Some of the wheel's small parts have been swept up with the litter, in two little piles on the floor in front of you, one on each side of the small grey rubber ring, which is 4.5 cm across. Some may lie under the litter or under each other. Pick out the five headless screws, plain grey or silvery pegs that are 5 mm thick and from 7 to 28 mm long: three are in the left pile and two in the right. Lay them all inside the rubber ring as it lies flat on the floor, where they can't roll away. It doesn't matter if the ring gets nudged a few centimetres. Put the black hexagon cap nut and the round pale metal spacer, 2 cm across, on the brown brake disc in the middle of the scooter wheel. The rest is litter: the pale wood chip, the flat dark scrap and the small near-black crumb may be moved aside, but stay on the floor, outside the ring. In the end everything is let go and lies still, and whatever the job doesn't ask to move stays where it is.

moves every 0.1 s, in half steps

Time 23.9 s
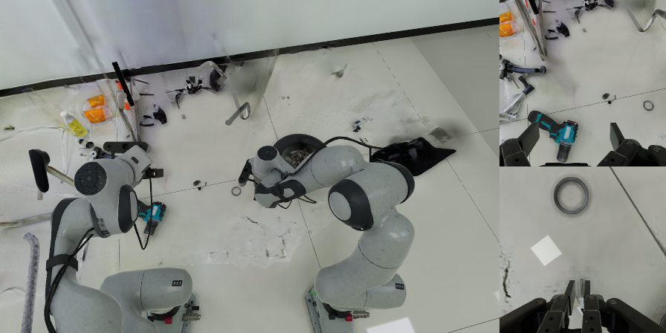C561 R519810381499600499535501594014e576661321 L419720364500587550600499501088e435676211

R499510504
R498510502
R498506502
R498504502
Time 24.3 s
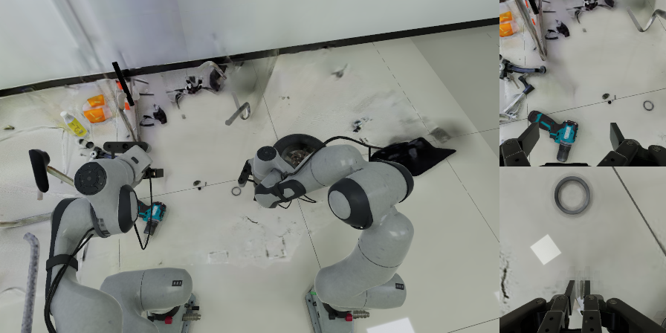C561 R519810382499600499534501594014e576661322 L419720364500587550600499501088e435676211

R500504504
R500504502
R500504502
R500504502
R500504502
R500504502
R500504502
R500504502
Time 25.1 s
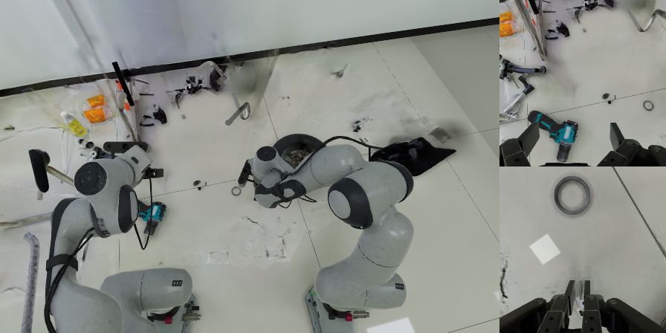C561 R519811382500600499533501594014e576661322 L419720364500587550600499501088e435676211

hold
hold
hold
hold
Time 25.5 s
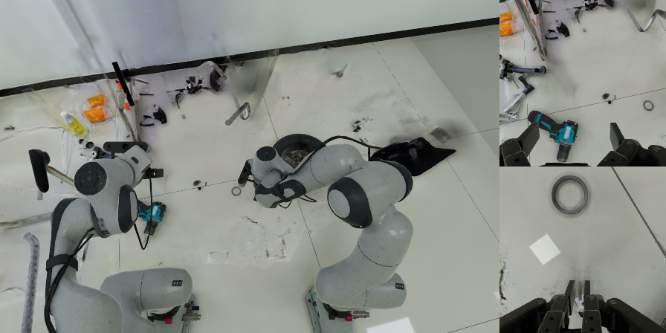C561 R519811382500600499534501594014e576662323 L419720364500587550600499501088e435676211

hold
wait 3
R500502498
R500504498
R500508496
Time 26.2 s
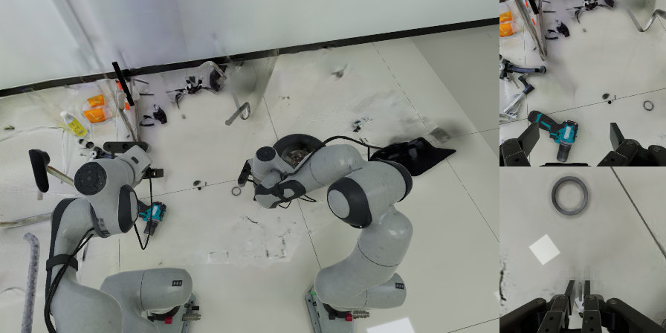C561 R519811382500600500534500594014e576662323 L419720364500587550600499501088e435676211

R500510496
R500514496
R500518496
R498516498
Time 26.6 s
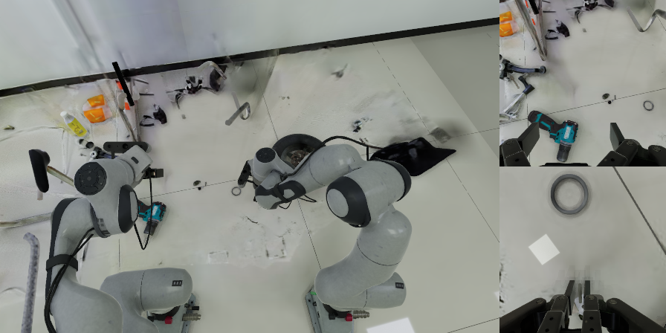C561 R519812382500600500534500594014e576662324 L419720364500587550600499501088e435676211

R498516498
R498512498
R498508500
R498506500
